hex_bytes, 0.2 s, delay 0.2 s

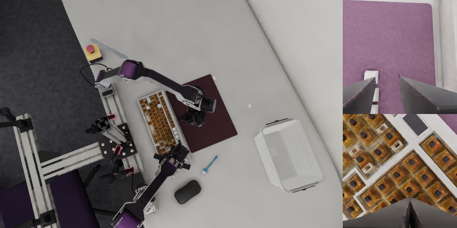R 12 1166 76, 8 96 25, 95 0 -31, 0. L 120 1136 240, 16 93 -32, -92 3 -38, 24. Camera 1201, 0 97 24, 100 0 0

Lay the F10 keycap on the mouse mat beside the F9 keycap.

800800800800800800FFF7C99927F885A80D823BB8
